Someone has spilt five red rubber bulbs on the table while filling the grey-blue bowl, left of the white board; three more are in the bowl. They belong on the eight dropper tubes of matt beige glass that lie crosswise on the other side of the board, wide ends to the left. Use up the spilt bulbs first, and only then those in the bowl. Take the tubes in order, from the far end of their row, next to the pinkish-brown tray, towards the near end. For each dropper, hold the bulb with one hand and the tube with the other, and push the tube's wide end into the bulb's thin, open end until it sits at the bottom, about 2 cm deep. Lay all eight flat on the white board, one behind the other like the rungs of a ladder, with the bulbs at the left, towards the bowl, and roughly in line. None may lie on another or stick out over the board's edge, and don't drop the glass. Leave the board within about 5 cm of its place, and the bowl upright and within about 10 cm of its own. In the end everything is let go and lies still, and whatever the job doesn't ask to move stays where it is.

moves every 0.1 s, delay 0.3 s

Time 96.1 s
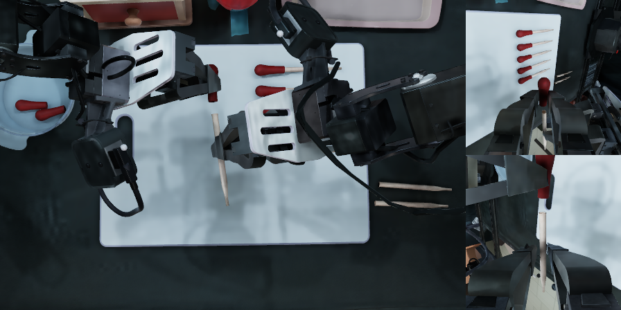C587 R501641259430571491430429490005 L499641275571570491571429507008

R499500512500503500495 L499500499
R499500513500503500495
R499501516500504499495 L499501497500501500493
R500502518500505499495 L498501493500502500493
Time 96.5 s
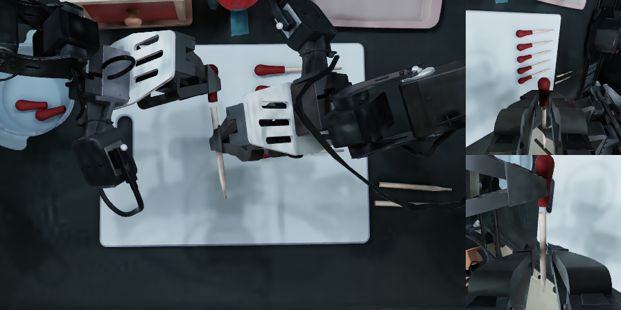C587 R500641261430571492430429492005 L499641275571570491571429507008

R500502522501505499495 L497502486500504501493
R501503521501505498495 L497502481500505501493
R501502518500505499495 L496503479501506501493
R500502521500505499495 L496502476501507501493
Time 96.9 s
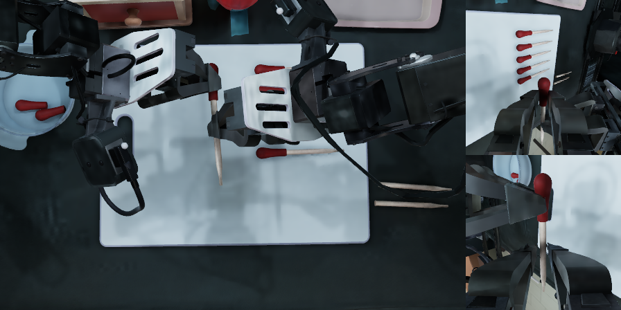C587 R500641265430571494429430494005 L499641275571570491570429508008

R500502522500505499495 L496503477500506501493
R501502523501506499495 L496502478500506501493
R501502516501504499495 L496502481500505501493
R501501511501502499495 L497502486500504501493
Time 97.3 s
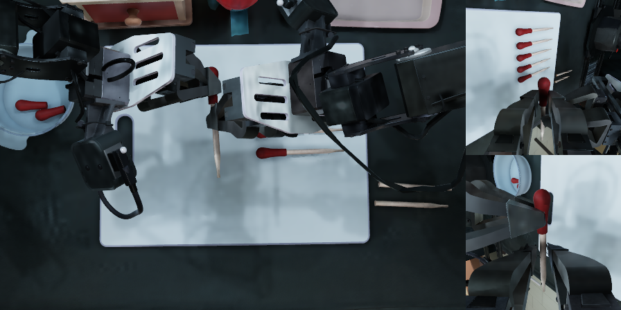C587 R499641267430571495429430495005 L499641274571570490570429507008

R501501505501500500495 L498501492501502501493
R500500499501499500495 L500499499500500500493
hold
hold
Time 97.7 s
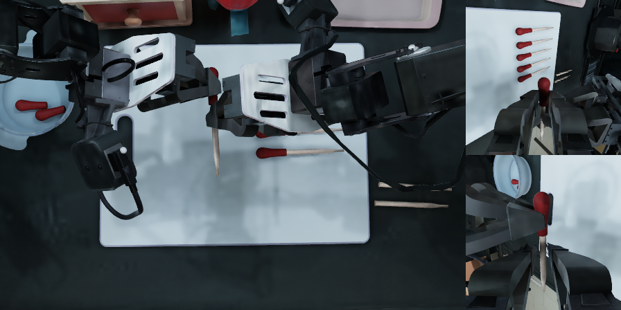C587 R499641267430571495429430496005 L499641274571570490570429507008

L499501498
L499500498
hold
hold
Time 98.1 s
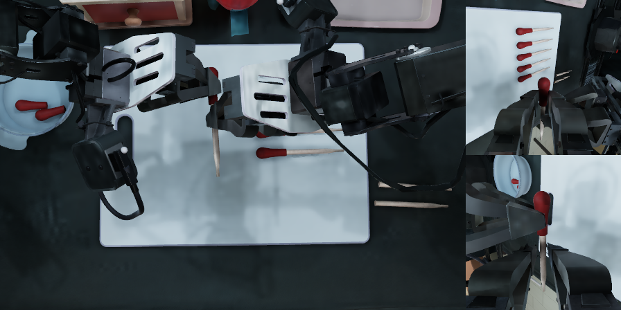C587 R499641267430571495429430495005 L499641274571570490571430508008

L499501498
hold
hold
L499501498
hold
hold
L499501498
L499501498
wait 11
R500499500 L500500500500500500517
R500500498 L500500500500500500517
R510508496504495497495 L494495501500500498512
R519518495508491493495 L489488505500499497500
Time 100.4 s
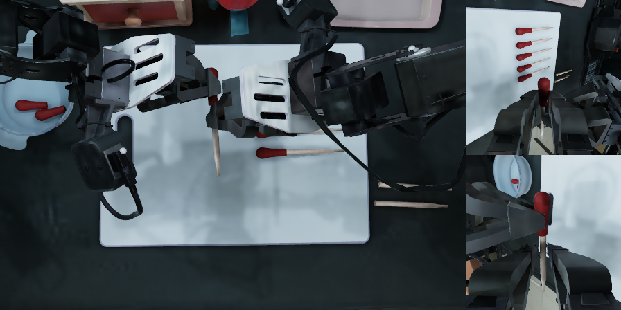C587 R499641267430571495429430495005 L499641274571570490570429507009

R531526487518477487495 L480483508497495498500
R540529480525466483495 L472482513493492500500
R541527474526458482495 L462488516488487505500
R540527471525455481495 L455495519484482510500
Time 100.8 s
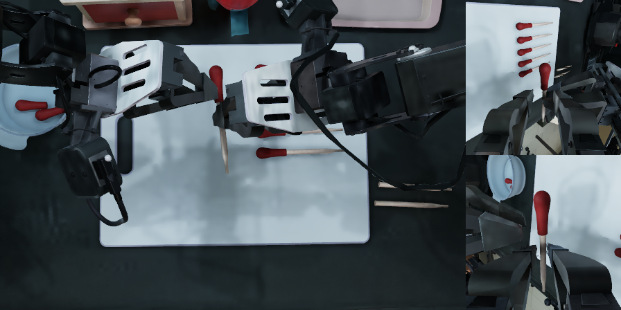C587 R502645268434575497426434483005 L496639272572569489569428506023

R537526473522453481495 L451503522482477514500
R535528473520452479495 L449507523482475516500
R530530474516455479495 L450512523483473518500
R526531475513457479495 L450515522484471520500
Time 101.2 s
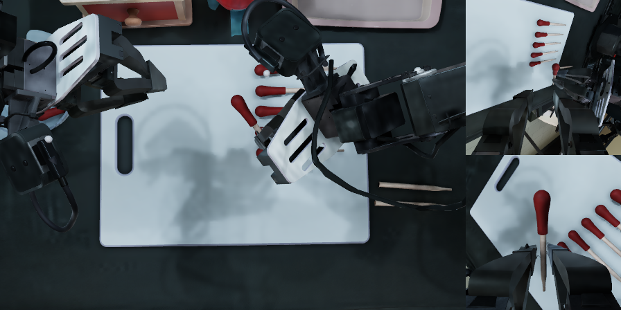C587 R515654263453588496440465429005 L482634273569571487571436528023

R520530479508466482495 L452518521486470522500
R514528484505475485495 L452520521487469523500
R508522488502486489495 L454523521489468524500
R505518490501492492495 L455524521491468525500
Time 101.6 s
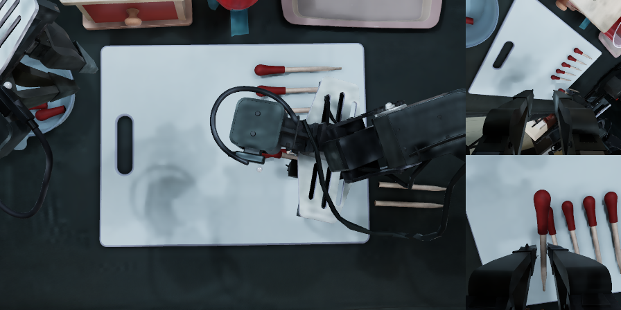C587 R525665258478598497484494401005 L463637277556582490568462563023

R504514491501496495495 L458528520494469527500
R504512491500498497495 L461531521495470528500
R503509491500499497495 L478534518497477528500
R503507491 L494534516498483528500
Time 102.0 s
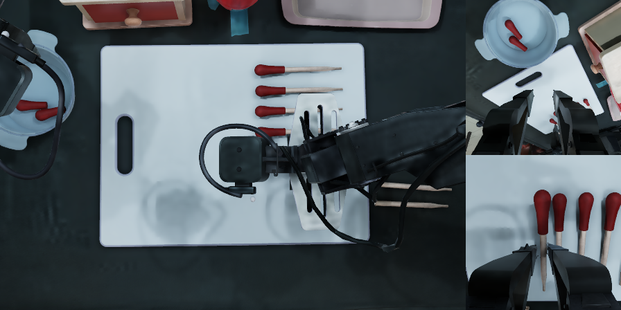C587 R527672257491600499501499400005 L447644281534594493545490589023

R503506491 L507526513499491520500
R503505491 L514518511499495512500
R503503491 L511510510500496506500
R504502491 L507505509500497503500
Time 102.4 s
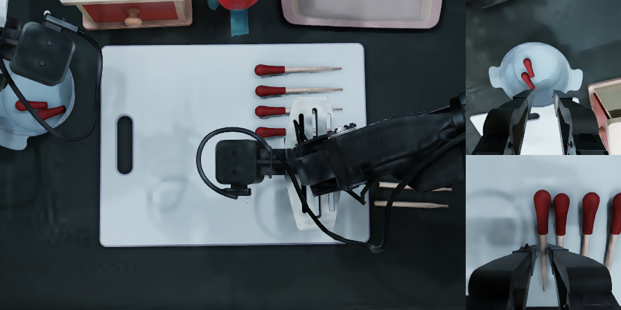C587 R527675257494600500501500400005 L439655284503600493523506597023

R504501491 L504502509500497501500
R503501491 L503501509
R504501491 L504500509501497500500
R503501493 L503501508
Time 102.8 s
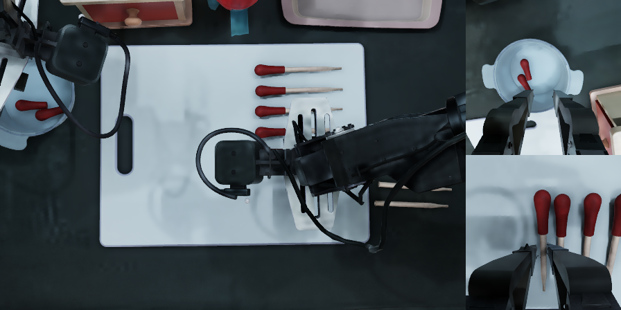C587 R527676257494600500501500400005 L441658284495600492521508597023

R503501496 L502500506
R502501499 L502500504
L501500502
hold
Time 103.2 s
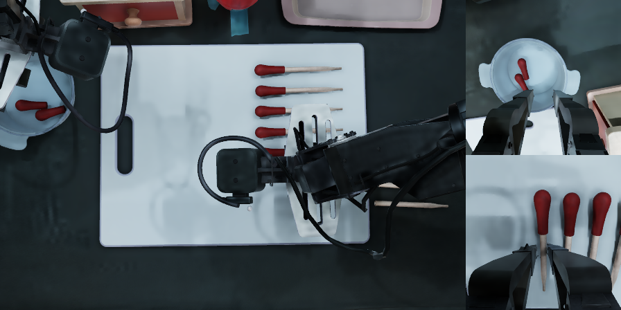C587 R528676255494600500503500400005 L442658286495600493520508598023

hold
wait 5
R500500500500499499514
R500499500500500499510
R500486500500500504506
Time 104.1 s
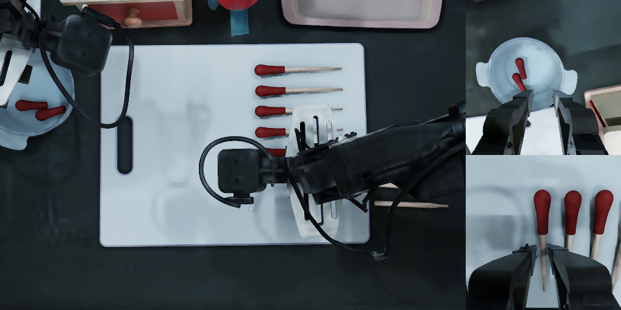C587 R528676255494600500502500400005 L442658286495600493519508598023

R500473500499500508500
R520461504499503515500
R540456508500506520500
R558464510499506524500
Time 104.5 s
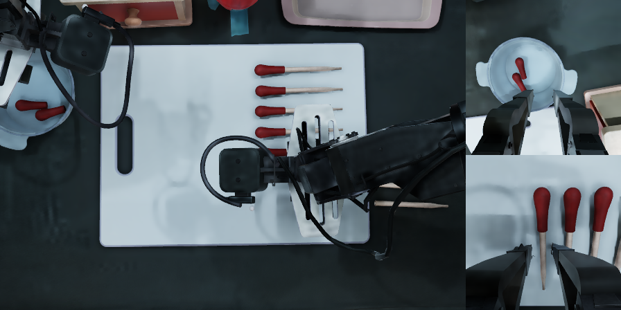C587 R529675255493600500502500400015 L442658286495600493519508598023

R566474513497504526500
R563492512495501522500
R558506510494498518500
R527518503500498505500
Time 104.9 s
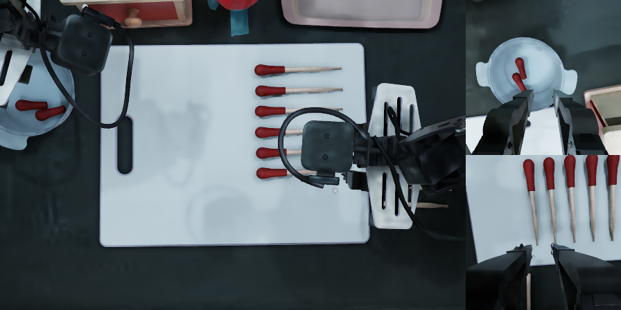C587 R543661258470595499493497400015 L442658286495600493519508598023

R500524498506499494500
R492518498506500492500
R493507498503500496500
R495500499
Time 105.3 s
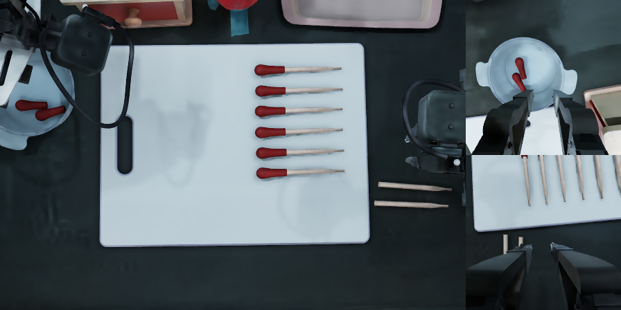C587 R559663261455589495493491401015 L442658286496600493519508598023

R496499499
R496499499
R496499500
R497500500
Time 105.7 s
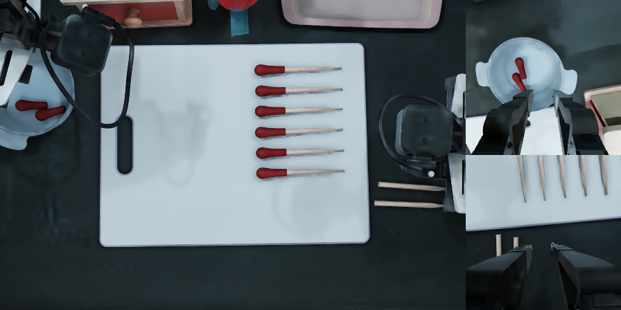C587 R558666261459591498493495400015 L442658286496600493519508598023

hold
hold
hold
hold
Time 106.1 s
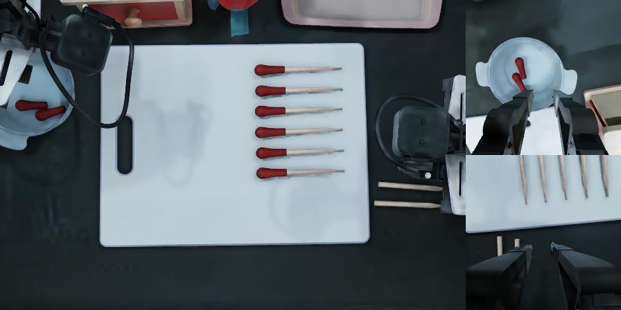C587 R558666260459591499493495400015 L442658286496600493519508598023

R507501489498498494500 L494494489500501488500
R514503478496497488500 L488487478501503476500
R519507471494498481500 L485506472500502476500
R521509467493499477500 L484530469498501482500
R515514477497501479500 L487542478498500499500
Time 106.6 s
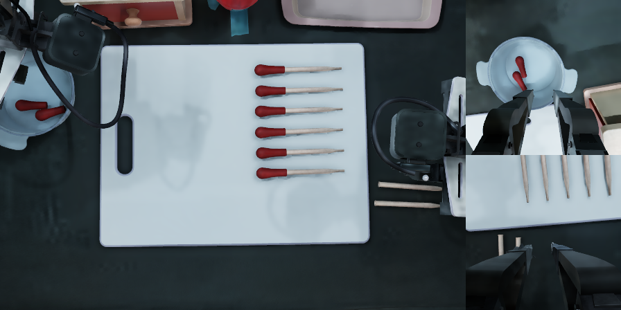C587 R558666259463593498494495400015 L442657285504600494519505598023

R509518487500502484500 L491541488499502511500
R505518494502501489500 L493535494499502516500
R503517497503501492500 L494528495499502514500
R502513499503500494500 L498519496500502510500
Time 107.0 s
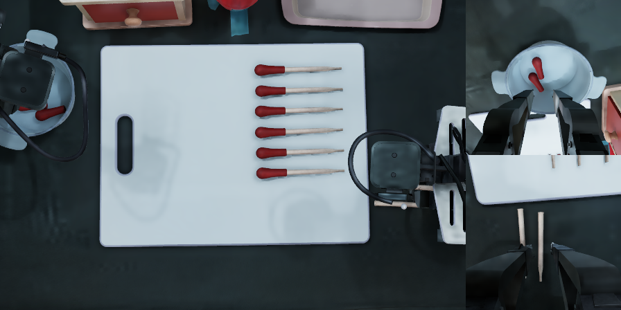C587 R564670251487599494493493400015 L438665277520598494520502598023

R502510499502500496500 L500515496500502508500
R502506499501501497500 L500511496500502506500
R502505498 L499509496500502505500
R502504498500500498500 L499507497500502503500
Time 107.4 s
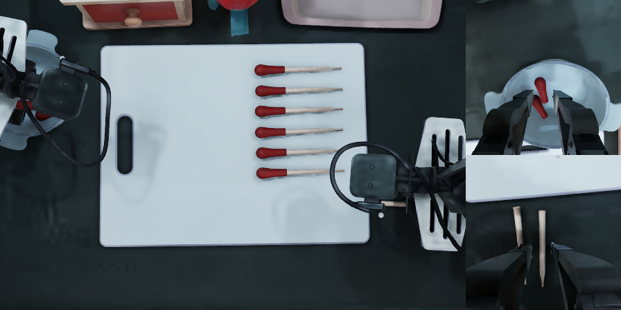C587 R565676250497600498492498400015 L436674276504600493519507598023

R502503499 L499505497500502503500
R501502499500500499491 L499504497500502502485
R501500499500500500491 L500502497500502501485
L498502497500502501493
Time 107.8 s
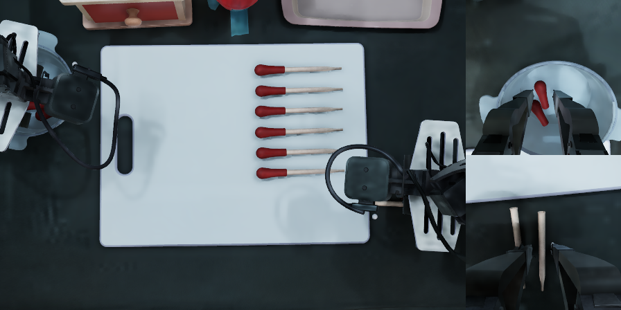C587 R565678250499600500492500400015 L437677276499600492520508598023

L500501498
L500501498
L500501497
R501500500500500500507 L499501498
